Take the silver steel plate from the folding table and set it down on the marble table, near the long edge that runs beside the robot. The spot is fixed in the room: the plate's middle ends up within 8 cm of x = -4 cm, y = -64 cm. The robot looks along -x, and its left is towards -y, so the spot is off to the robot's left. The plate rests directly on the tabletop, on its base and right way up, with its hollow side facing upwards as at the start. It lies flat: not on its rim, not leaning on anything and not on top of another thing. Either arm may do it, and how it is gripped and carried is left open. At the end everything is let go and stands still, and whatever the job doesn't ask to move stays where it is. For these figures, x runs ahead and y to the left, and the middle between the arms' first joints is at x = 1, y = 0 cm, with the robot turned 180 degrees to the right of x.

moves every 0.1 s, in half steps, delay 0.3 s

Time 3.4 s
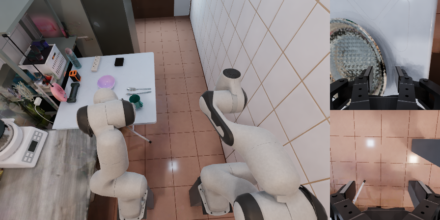C558 R562708373500600503507503400085e570631251 L387780411498591541507541409029e439641334

L500502500500500500491
L500502500500500500492
L500502500500500500492
L500486500500500500492
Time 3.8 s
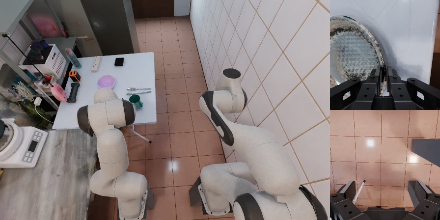C558 R562708373500600503507503400085e570631251 L387780411498591541507541409008e439642334

L500470500
L493440475
L487424450
L476438404
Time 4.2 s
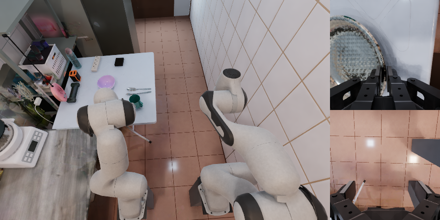C558 R562708373500600503507503400085e570631251 L387779411498591541506541409008e439641332

L469458379
L466484363
L465488367
L464494369
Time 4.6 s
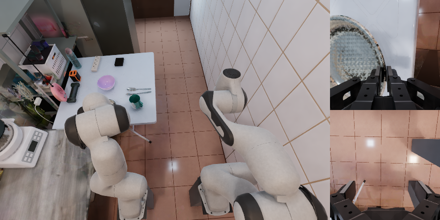C558 R562708373500600503507503400085e570631251 L381766395498591541507541409008e436631316

L465496367
L466496370
L464496369
L464498369
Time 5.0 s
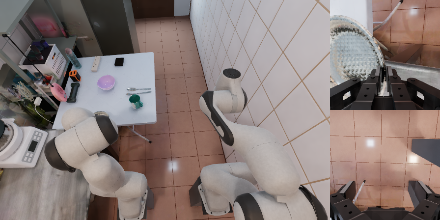C558 R562708373500600503507503400085e570631251 L374765367498591541507541409008e431625297

L464498369
L465496371
L464496369
L466498370
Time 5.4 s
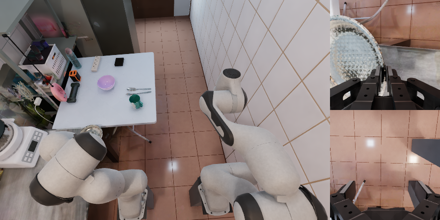C558 R562708373500600503507503400085e570631251 L367765343498591541507541409008e429624279

L465498371
L465498371
L463496373
L461504370e493508470
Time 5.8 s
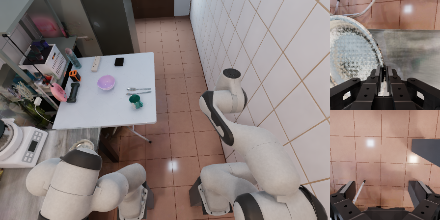C558 R562708373500600503507503400085e570631251 L358765312498591541507541409008e433624265

L461512370e474508477
L465526386
L469538398
L479552435
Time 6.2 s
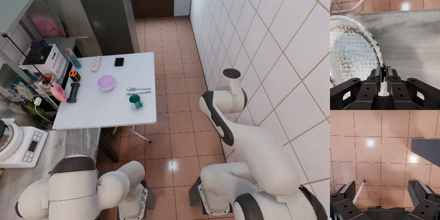C558 R562708373500600503507503400085e570631251 L352765288497591542507542409008e434625261

L485564449e459546405
L492560466e472548403
L498548487
L499524497
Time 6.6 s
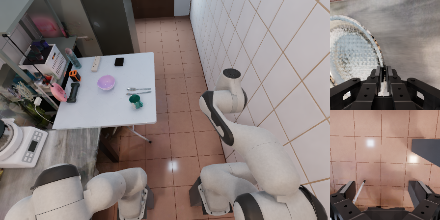C558 R562708373500600503507503400085e570631251 L346773270498591541506541409008e426630253

L497516501
L497510503e500514475
L500506500e507514473
hold
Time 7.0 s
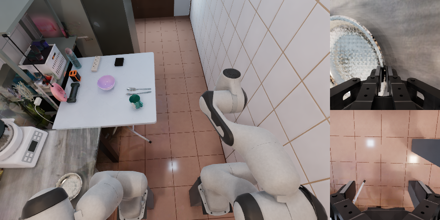C558 R562708373500600503507503400085e570631251 L346780268498591542506542409008e423636241

hold
hold
L502502501498500499524
L502502501500500500524
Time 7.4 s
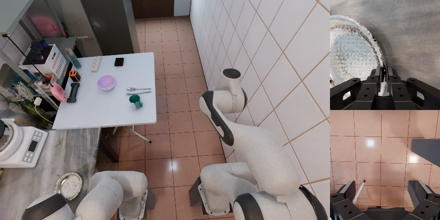C558 R562708373500600503507503400085e570631251 L346781268498591542507542410008e423637239

L502486492500500500523e524504484
L500470485500500500513e541500482
L501440471500500500540
L503422465502500501540
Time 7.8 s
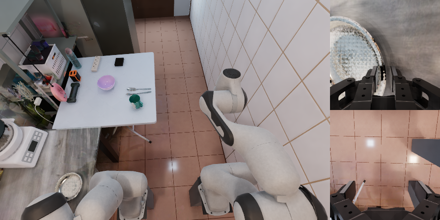C558 R562708373500600503507503400085e570631251 L346780268498591541506541409028e425636239

L503418465500502500540e578486506
L503428470501502498540e574502490
L500448479502500501532
L502464486502500501523
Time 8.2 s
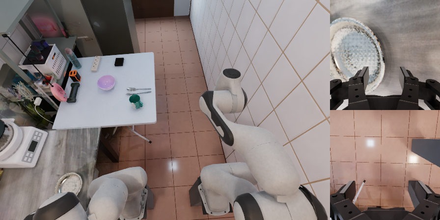C558 R562708373500600503507503400085e570631251 L346767261498591541506541409053e436635239

L503484497498500499514
L499494502e506504494
Le505506491
hold
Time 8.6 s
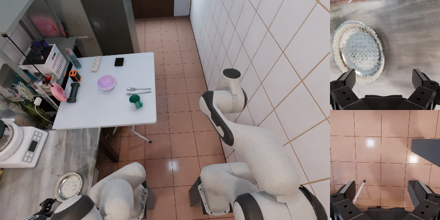C558 R562708373500600503507503400085e570631251 L346760258498591542506542409083e444635238

hold
hold
hold
hold
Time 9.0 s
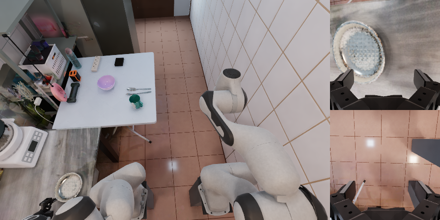C558 R562708373500600503507503400085e570631251 L346760258498591541506541409085e445635237

hold
hold
hold
hold
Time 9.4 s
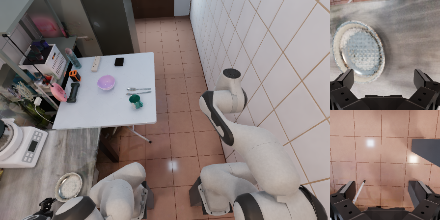C558 R562708373500600503507503400085e570631251 L346759258498591541506541409085e445635237

hold
hold
hold
hold
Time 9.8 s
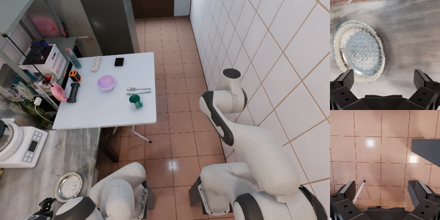C558 R562708373500600503507503400085e570631251 L346759258498591541506541409085e445635237

hold
hold
hold
hold
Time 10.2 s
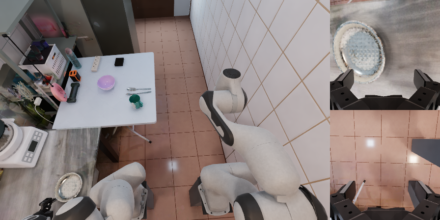C558 R562708373500600503507503400085e570631251 L346759258498591541506541409085e445635237

done
